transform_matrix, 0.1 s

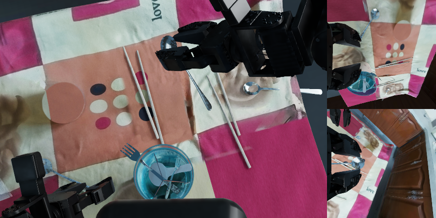R 419 -92 292, 40 59 -70, 56 -76 -32, 38. L 216 127 134, 28 -44 -85, -13 -90 42, 50. Camera 151 -6 1143, 18 -5 -98, -26 -97 0
right matrix: 0.724 0.561 0.402 0.419 0.263 -0.763 0.591 -0.092 0.638 -0.322 -0.700 0.292; gripper: 0.038
left matrix: 0.950 -0.134 0.280 0.216 0.005 -0.896 -0.444 0.127 0.311 0.423 -0.851 0.134; gripper: 0.050

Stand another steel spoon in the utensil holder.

right matrix: 0.621 0.653 0.434 0.369 0.213 -0.673 0.708 -0.071 0.754 -0.348 -0.557 0.321; gripper: 0.015
left matrix: 0.975 0.107 0.193 0.242 0.173 -0.912 -0.371 0.158 0.137 0.395 -0.908 0.123; gripper: 0.051
